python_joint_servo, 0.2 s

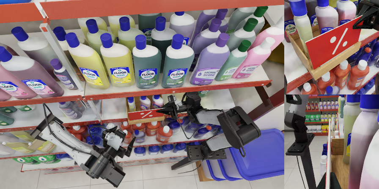R joints 24 85 21 52 -71 -11, 194 -49 163, -10 99 -7, 99 10 -2, 3. L joints -125 60 48 -86 -68 -98, 60 122 226, 79 -49 -36, -53 -85 0, 97. Camera -136 41 959, 48 -1 -88, -3 -100 -1
right.servo_j([0.419, 1.486, 0.368, 0.900, -1.245, -0.188])
right.gripper.move(0.003)
left.servo_j([-2.181, 1.045, 0.842, -1.504, -1.195, -1.712])
left.gripper.move(0.097)

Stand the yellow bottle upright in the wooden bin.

right.servo_j([0.430, 1.480, 0.351, 0.888, -1.213, -0.231])
right.gripper.move(0.000)
left.gripper.move(0.098)
